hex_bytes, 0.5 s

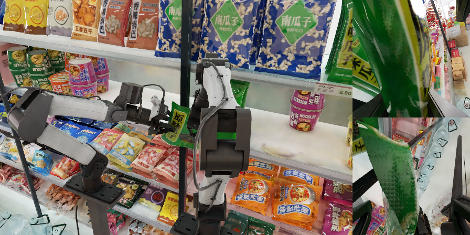R 67 438 798, -18 86 47, -23 43 -87, 98. L 0 482 853, 96 28 0, -15 52 -84, 36. Camera 605, 0 47 88, 100 0 0

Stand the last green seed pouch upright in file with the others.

85A81658081B82285A00F70A78B58A92195050EFFF
